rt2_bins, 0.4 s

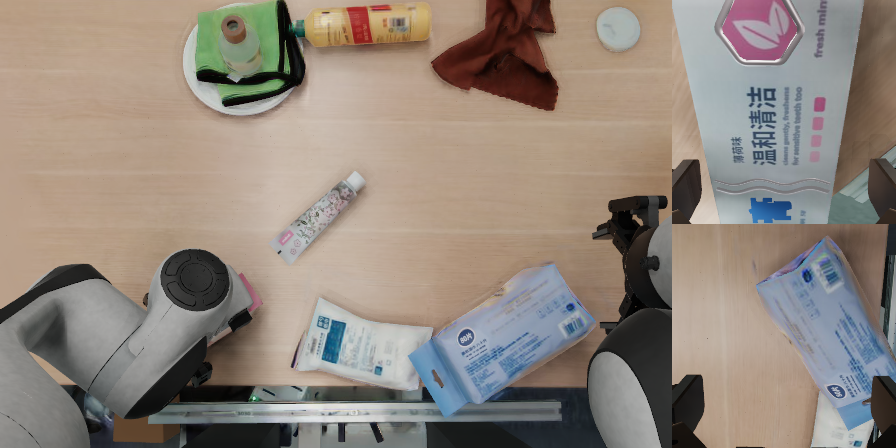R 332 -249 312, 1 1 -100, -100 -1 -1, 85. L 256 279 36, -23 33 -92, -83 -56 0, 85. Camera 281 22 902, 18 2 -98, 0 -100 -2

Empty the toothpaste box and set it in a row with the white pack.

0 128 128 128 128 128 128 0 142 108 183 128 129 128 0
